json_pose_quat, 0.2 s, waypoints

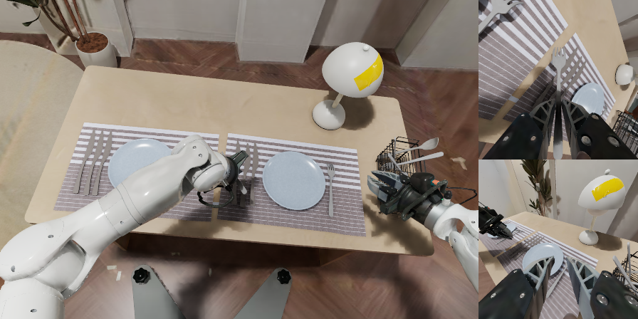R 473 -379 200, 73 49 -48, 53 -85 -5, 27. L 509 -41 82, 33 -36 -88, 53 -70 48, 9. Camera 148 9 849, 48 -7 -88, 1 -100 9
{"right": {"position": [0.473, -0.379, 0.200], "rotation": [0.161, -0.830, -0.226, -0.484], "gripper": 0.027}, "left": {"position": [0.509, -0.041, 0.082], "rotation": [0.229, 0.916, 0.313, 0.099], "gripper": 0.009}}

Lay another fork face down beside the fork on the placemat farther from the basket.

{"right": {"position": [0.490, -0.409, 0.206], "rotation": [0.131, -0.834, -0.291, -0.449], "gripper": 0.028}, "left": {"position": [0.513, -0.009, 0.076], "rotation": [0.194, 0.937, 0.263, 0.122], "gripper": 0.000}}
